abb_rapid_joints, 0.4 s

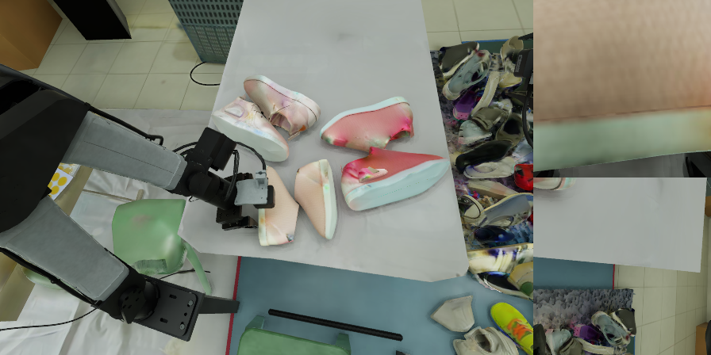R joints -8 131 102 -23 -38 -108, 571 -284 194, 56 55 -62, 65 16 74, 95. L joints -14 105 31 -3 25 58, 238 178 35, 10 -45 -89, -97 -25 2, 72. Camera 63 8 630, 39 25 -89, 26 -95 -15
T_ROB_R: MoveAbsJ [-7.9,130.5,101.7,-23.2,-38.5,-108.3], vmax, fine, tool0;
T_ROB_R: g_MoveTo 95.3;
T_ROB_L: MoveAbsJ [-14.2,105.1,30.8,-2.9,24.5,58.1], vmax, fine, tool0;
T_ROB_L: g_MoveTo 72.4;

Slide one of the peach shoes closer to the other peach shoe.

T_ROB_R: g_MoveTo 96.1;
T_ROB_L: MoveAbsJ [-14.9,103.7,31.1,-2.9,24.2,57.7], vmax, fine, tool0;
T_ROB_L: g_MoveTo 73.1;
